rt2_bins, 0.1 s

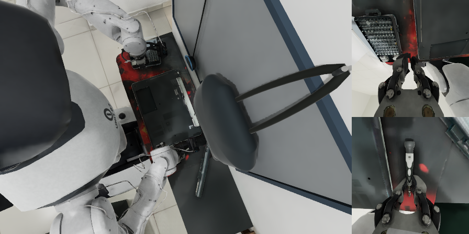R 269 -171 13, 28 0 -96, 0 -100 0, 12. L 257 286 109, 0 0 -100, -17 -99 0, 2. Camera 266 -138 967, 6 15 -99, 94 -35 0

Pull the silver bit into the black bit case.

0 128 128 128 128 128 128 255 128 130 128 128 128 128 255
